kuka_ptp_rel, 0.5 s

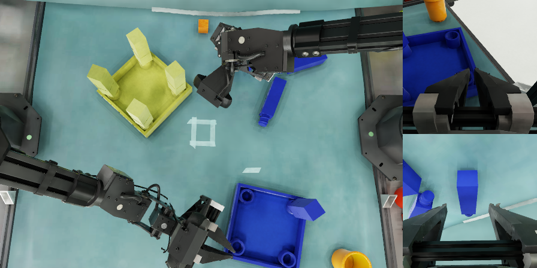R joints -15 25 9 -29 72 -54, 192 -117 67, 39 -32 -86, 62 78 -1, 55. L joints -23 31 23 8 -32 -5, -242 -52 64, -44 -82 -38, -88 47 0, 5. Camera -131 7 668, 21 -1 -98, 0 -100 1

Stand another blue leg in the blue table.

R: PTP_REL {A1 -0.45, A2 2.89, A3 1.33, A4 -0.87, A5 -3.89, A6 1.91}
R: GRIP(55.9)
L: GRIP(4.6)
